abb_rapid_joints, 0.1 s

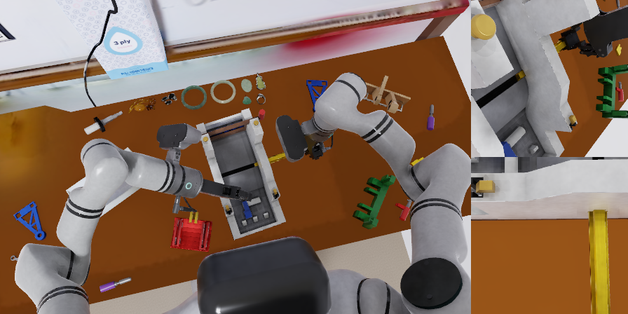R joints 41 95 -106 -80 -129 -99 117, 336 -234 57, 0 1 -100, 99 11 0, 22. L joints -41 -107 97 93 99 93 -207, 231 -34 181, -22 -68 -70, -34 -62 71, 20. Camera 118 7 975, 25 -6 -97, -22 -97 0
T_ROB_R: MoveAbsJ [40.6,94.7,-105.8,-80.5,-129.3,-99.2,117.0], vmax, fine, tool0;
T_ROB_R: g_MoveTo 21.9;
T_ROB_L: MoveAbsJ [-41.2,-106.9,97.4,93.5,98.6,93.4,-207.3], vmax, fine, tool0;
T_ROB_L: g_MoveTo 19.7;

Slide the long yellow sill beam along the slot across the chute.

T_ROB_R: MoveAbsJ [41.2,95.5,-106.2,-80.8,-129.7,-99.6,118.2], vmax, fine, tool0;
T_ROB_R: g_MoveTo 0.0;
T_ROB_L: g_MoveTo 20.4;
